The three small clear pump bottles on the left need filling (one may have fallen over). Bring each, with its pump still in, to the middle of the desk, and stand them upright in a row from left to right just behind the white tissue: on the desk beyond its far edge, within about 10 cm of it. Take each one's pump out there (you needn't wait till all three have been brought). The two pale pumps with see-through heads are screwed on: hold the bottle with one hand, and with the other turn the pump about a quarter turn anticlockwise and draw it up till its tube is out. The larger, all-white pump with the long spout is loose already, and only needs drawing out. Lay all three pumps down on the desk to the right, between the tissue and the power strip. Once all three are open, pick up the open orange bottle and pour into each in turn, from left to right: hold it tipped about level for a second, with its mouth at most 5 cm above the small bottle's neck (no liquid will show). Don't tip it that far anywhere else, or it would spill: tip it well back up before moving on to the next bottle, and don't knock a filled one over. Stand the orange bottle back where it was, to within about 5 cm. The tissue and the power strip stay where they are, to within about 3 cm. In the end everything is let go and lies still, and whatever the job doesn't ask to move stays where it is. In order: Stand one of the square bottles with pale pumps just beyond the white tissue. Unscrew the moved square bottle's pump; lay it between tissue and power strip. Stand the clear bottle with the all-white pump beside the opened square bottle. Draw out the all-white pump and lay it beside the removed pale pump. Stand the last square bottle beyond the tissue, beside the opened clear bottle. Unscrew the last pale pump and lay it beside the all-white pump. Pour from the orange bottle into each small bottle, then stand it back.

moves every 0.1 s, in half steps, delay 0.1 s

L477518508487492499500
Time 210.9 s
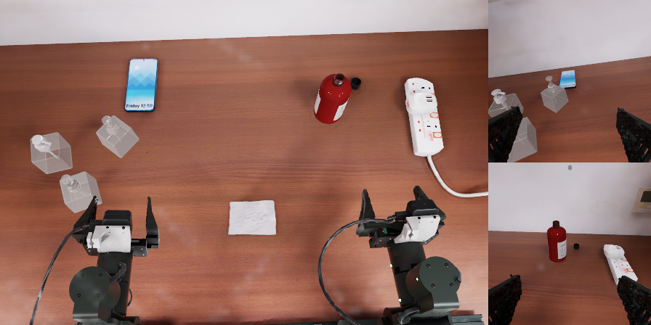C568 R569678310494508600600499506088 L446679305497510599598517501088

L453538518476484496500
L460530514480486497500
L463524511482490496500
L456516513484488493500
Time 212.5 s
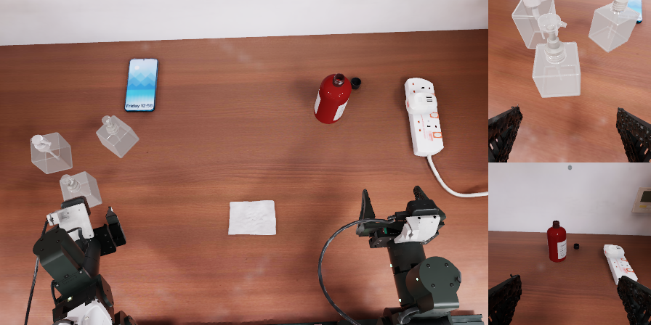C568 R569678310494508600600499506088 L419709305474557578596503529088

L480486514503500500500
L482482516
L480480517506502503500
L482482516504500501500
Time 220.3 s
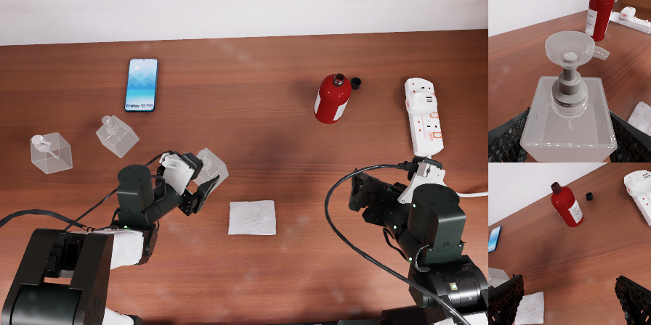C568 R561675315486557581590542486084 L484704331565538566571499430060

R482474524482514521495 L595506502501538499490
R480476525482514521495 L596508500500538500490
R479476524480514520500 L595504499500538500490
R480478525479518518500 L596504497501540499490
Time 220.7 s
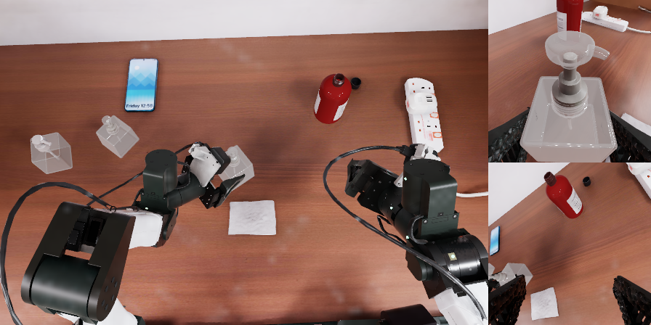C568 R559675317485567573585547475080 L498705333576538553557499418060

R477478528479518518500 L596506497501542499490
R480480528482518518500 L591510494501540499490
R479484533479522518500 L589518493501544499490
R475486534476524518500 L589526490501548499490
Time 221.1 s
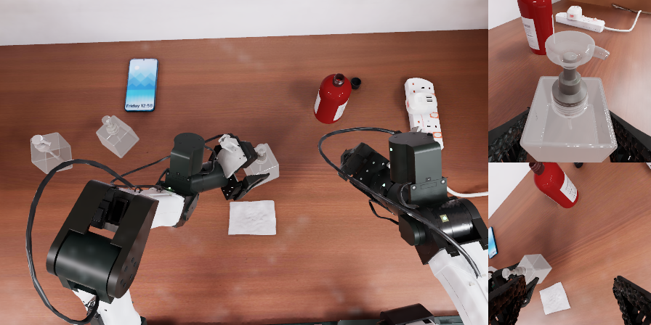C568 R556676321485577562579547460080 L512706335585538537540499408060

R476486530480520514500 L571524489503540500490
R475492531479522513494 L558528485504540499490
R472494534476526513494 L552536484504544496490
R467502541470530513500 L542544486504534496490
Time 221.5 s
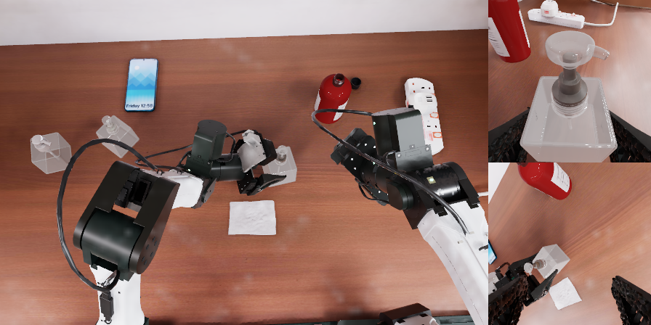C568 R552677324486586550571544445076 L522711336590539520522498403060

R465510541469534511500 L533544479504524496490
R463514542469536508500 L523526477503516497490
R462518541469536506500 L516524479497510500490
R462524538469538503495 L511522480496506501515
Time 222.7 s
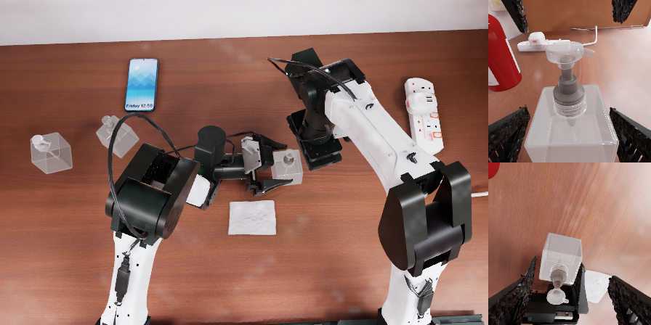C568 R535697335499600498532498405070 L527713337598516511510508401074

R475528500503508497500 L494520480483502500500
R483534497499506496500 L493524482484500501500
R487538493497504494500 L493526482486500503500
R489536494497502494500 L493526482486500503500
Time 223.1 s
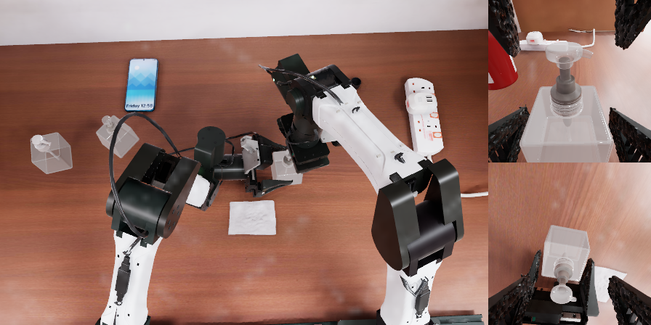C568 R530700336498600500529500404070 L527712336598515510509505401074

R494530494497502494500 L493524482487500501500
R499528496497502494500 L494524483487500501500
R500530497 L494524483486500503500
R499534496 L494526483486500503500
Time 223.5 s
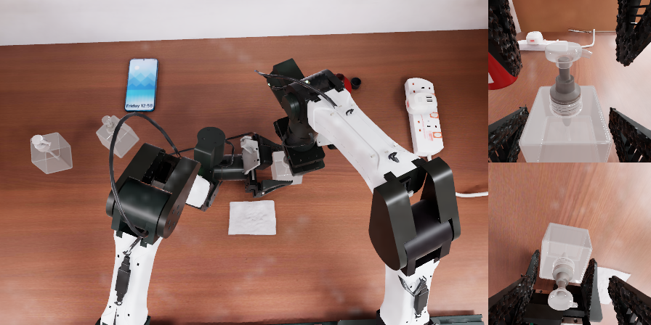C568 R529702335498600500529500404070 L527712336598515510509505401074

R497536494497500494500 L494524483487500501500
R499530496497500494500 L494524483487500501500
R501524496497500494500 L494526483487500501500
R503518497 L494526483486500503500
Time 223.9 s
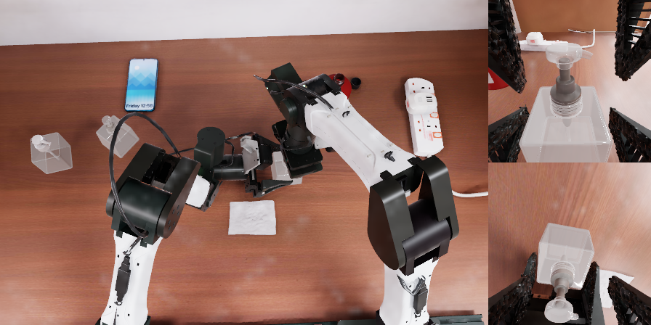C568 R528704335498600500529500404070 L527712336598515510509505401074

R503518497497502494500 L494526483487500504500
R501516499 L494526483487502504500
R501516499 L494524483489502503500
R501516499 L494520486490500501500
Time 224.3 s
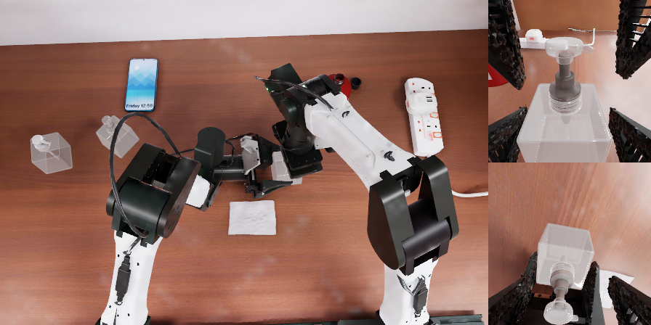C568 R528705335498600499528500404070 L527713336598515510509503400074

R501516499 L494518486493500501500
R501514499 L494520486493500501500
R501514499 L494520486492500503500
R501514499 L494522486490500501500
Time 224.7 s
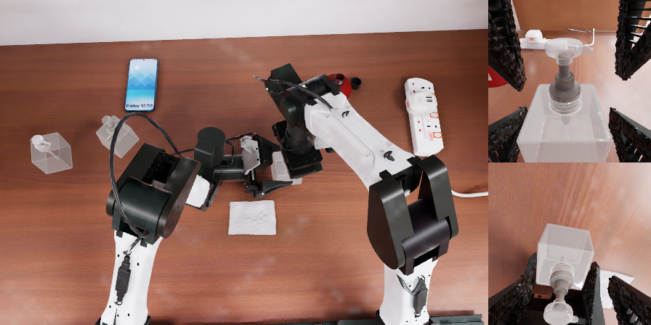C568 R528705335498600499528500404070 L527713336598515510509503400074

R501514499 L494520486490500501500
R501514499 L493522484490500501500
R501512499 L493522484490500501500
R500508500 L494522483490500501500
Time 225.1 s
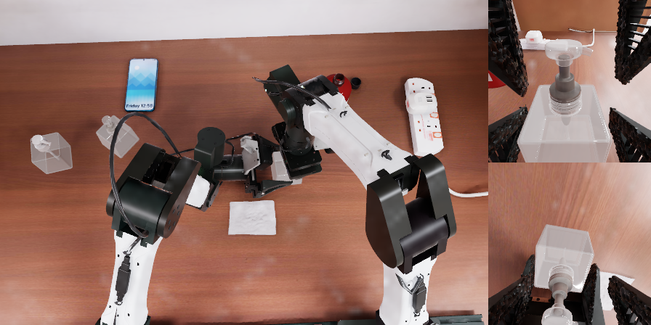C568 R528706335499600499528499404070 L527713336598515510509504400074

L494524483489500503500
L494524483489500503500
L493524484489500503500
L494524483489500503500
L494524483489500503500
L494524483489500503500
L493524484489500503500
L494524483489500503500
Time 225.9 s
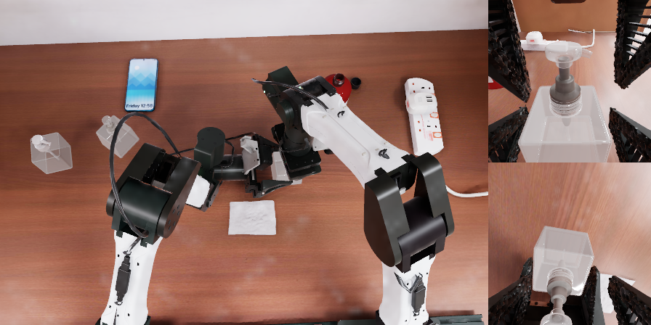C568 R528707335501600498528498404070 L527713336598515510509504401074

L496520487490500501500
L496520487490500501500
L496520490490500501500
L496518490492500503500
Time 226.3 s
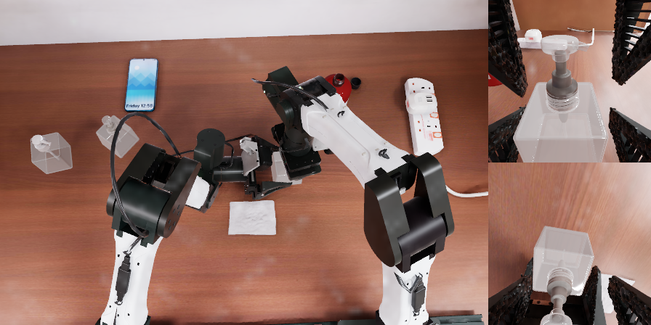C568 R528707335501600498528498404070 L526713335598515510509503400074

L496516490492500503500
L496516490493500501500
L497512492493500501500
L497512492493500501500
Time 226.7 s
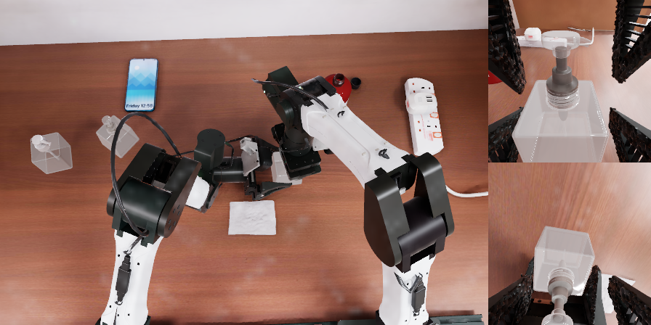C568 R528707335501600498528498404070 L526714335598516509509502400074

R492508506 L493508496494500497500
R482516510 L490504501494500494500
R482514510500500500493 L492506500493502496500
R486500511501500501493 L494510497490502499500
R492496508503500503486 L499508496493502499500
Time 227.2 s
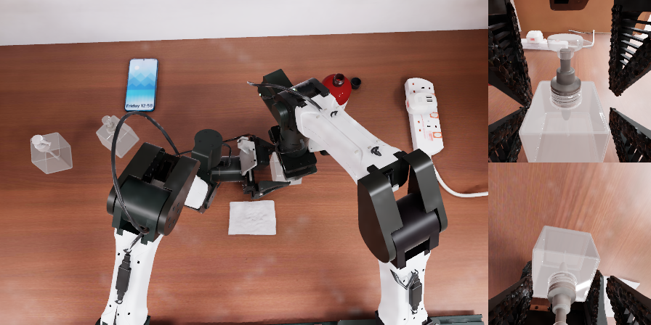C568 R527709335501600498528497404066 L525713336599514510509502400074

R494496506503500503486 L500508497494500500500
R496496504501500501491 L499508499
R497496503 L499508499
R497496503 L499508499
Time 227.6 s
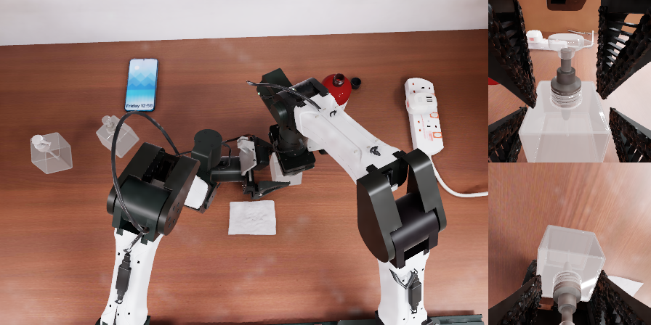C568 R526709336501600498528498404050 L525713335599513509509501400074

R497494503 L499508499
R497494503 L499508499
R497496503501500501493 L499506499494500500493
R496494504501500501493 L499504499496500499493
R497494503500500503486 L500502500497500500486
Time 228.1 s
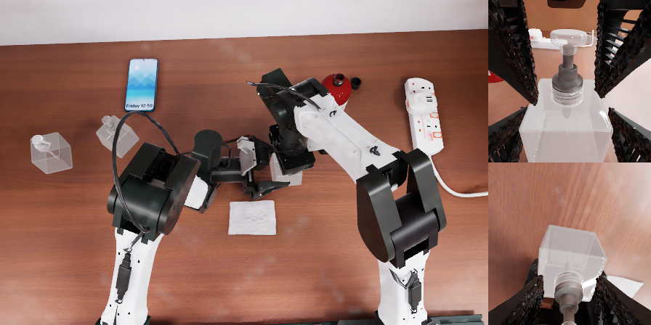C568 R526709336501600498528498404045 L525714335599514509509500400070

R497496503500500503486 L500502500499500499486
R497494503500500503486 L500502500500502500486
R497494503500500503486 L500502500500500500486
R497496503501500501486 L500502500500500500486
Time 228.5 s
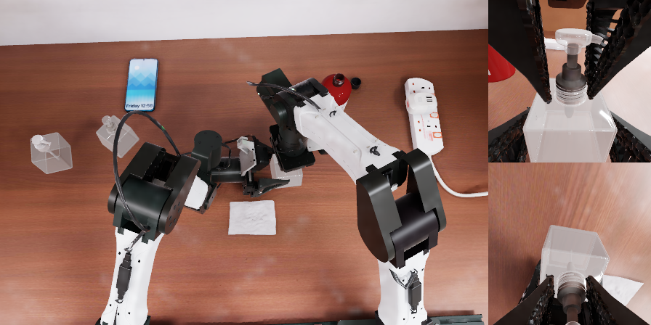C568 R526709336501600498528498404026 L525714335599513509510499400060

R499496504501500501486 L500502497500502500493
R499494504501500501493 L500502497500502500493
R497494503501500501493 L500502497500502500493
R497494503501452501493
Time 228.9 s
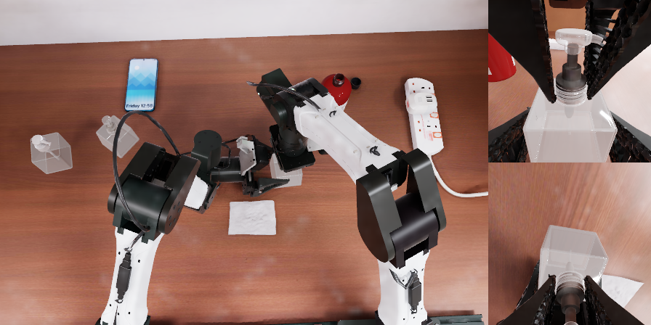C568 R526709336501600498528498404023 L525714335599513509510499400060

R499494504500404500490
R499494504499364501490
R497494503499342501490
R497494506500332503490
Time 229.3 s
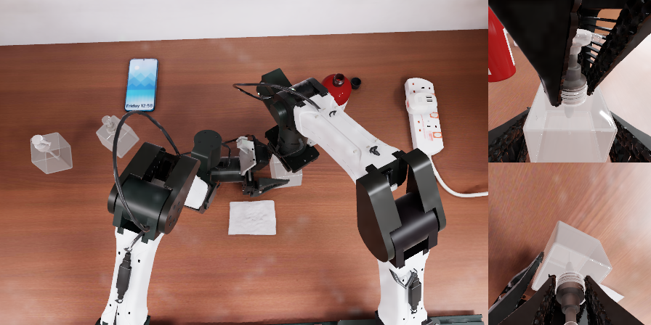C568 R526709336501600499563498422023 L525714335599513509509499400060

R497494506500328503490
R499494504500326503490
R500496503500324503490
R497466506501372501490
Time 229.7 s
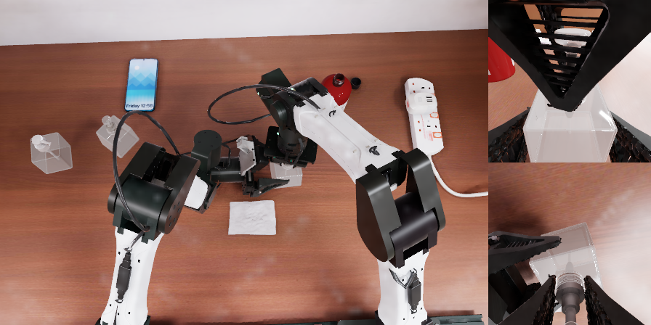C568 R525709336501600499600499492023 L525714335599513509509499400060

R496438510501418501490
R494442514503458503490
R496430513513478507490
R500420503520486511490
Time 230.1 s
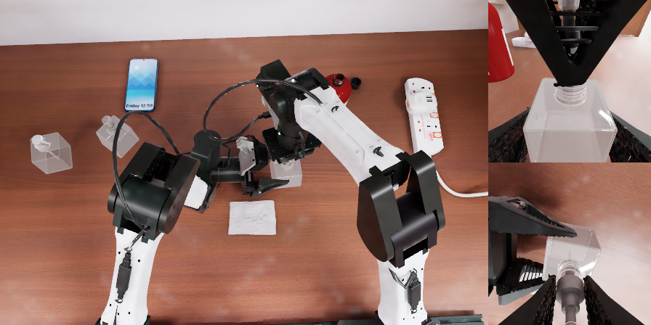C568 R525704336501600499595499532023 L525714335599513508509499400060

R500422503518490510490
R507402487530492516490 L501504501
R513398476537494520490 L501508501
R513416476528494517490 L501508501
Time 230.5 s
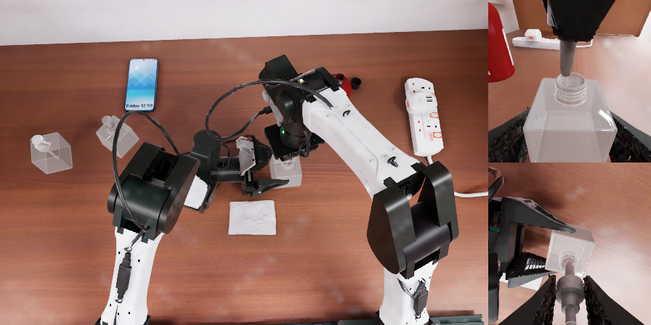C568 R525696335497600508594500534023 L525714335599513508508499400060

R516416467533494518490 L500508500
R520428458537494520490 L500508500
R550448459537498517490 L500508500
R571458477537502514490 L500508500
